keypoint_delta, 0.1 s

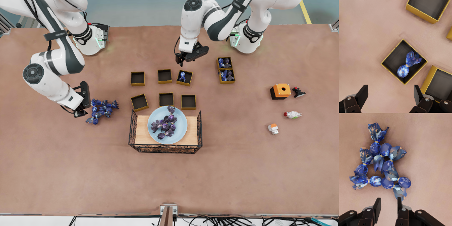R -462 820 323, 0 100 1, 28 1 -96, 31. L 87 818 614, 1 100 -2, -89 0 -46, 79. Camera 934, -2 94 35, 100 2 0

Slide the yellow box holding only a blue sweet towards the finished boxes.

R499498501502500496499500504 L482526506495499499501500507
